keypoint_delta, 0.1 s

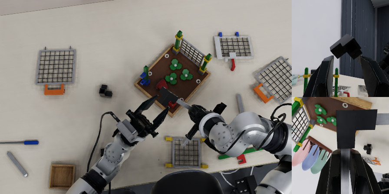R 120 789 205, -31 75 59, -56 35 -75, 10. L 35 745 207, 63 -52 58, 66 -4 -75, 35. Camera 938, 0 96 29, 100 0 0

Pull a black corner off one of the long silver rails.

R501499502496501497506495512 L537510473453467529462517530
